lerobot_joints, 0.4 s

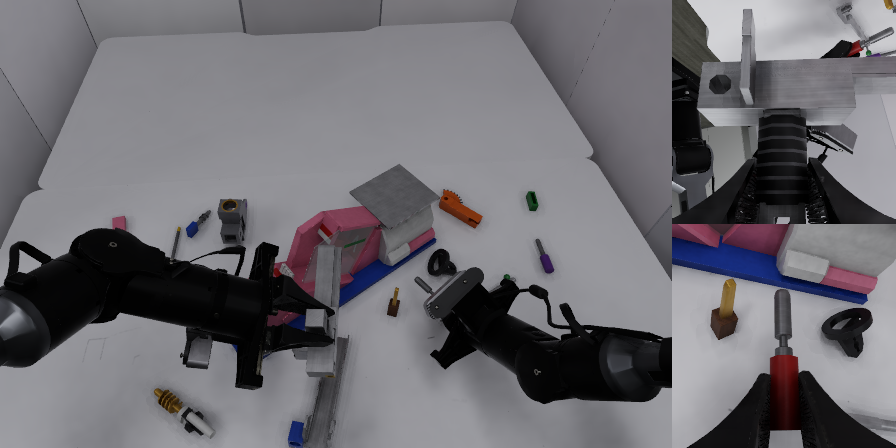R joints 28 97 -28 28 -26 -43, 332 -153 87, 72 23 -66, 54 -78 32, 14. L joints -21 84 -54 -67 61 -62, 239 36 236, -3 -85 -53, 98 -13 17, 24. Camera 7 37 688, 63 -5 -77, -8 -100 0
{"right_j1.pos": 27.7, "right_j2.pos": 96.8, "right_j3.pos": -27.8, "right_j4.pos": 27.8, "right_j5.pos": -25.9, "right_j6.pos": -43.1, "right_grip.pos": 14, "left_j1.pos": -21.3, "left_j2.pos": 84.3, "left_j3.pos": -53.9, "left_j4.pos": -66.8, "left_j5.pos": 60.6, "left_j6.pos": -61.5, "left_grip.pos": 24}

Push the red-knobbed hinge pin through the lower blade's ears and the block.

{"right_j1.pos": 33.0, "right_j2.pos": 94.1, "right_j3.pos": -20.5, "right_j4.pos": 13.0, "right_j5.pos": -31.4, "right_j6.pos": -35.1, "right_grip.pos": 0, "left_j1.pos": -21.8, "left_j2.pos": 89.6, "left_j3.pos": -54.5, "left_j4.pos": -64.0, "left_j5.pos": 62.7, "left_j6.pos": -62.1, "left_grip.pos": 0}
